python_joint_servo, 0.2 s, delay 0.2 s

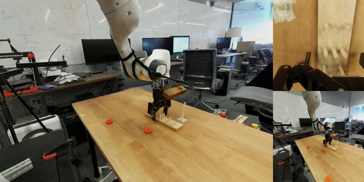R joints 4 47 7 -100 -8 146 -82, 640 126 14, -1 1 -100, -99 -11 1, 84. Camera 212 -358 371, 49 82 -30, 84 -53 -6
arm.servo_j([0.070, 0.825, 0.125, -1.742, -0.132, 2.553, -1.422])
arm.gripper.move(0.084)

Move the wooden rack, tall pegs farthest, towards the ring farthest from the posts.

arm.servo_j([0.077, 0.835, 0.114, -1.725, -0.141, 2.550, -1.415])
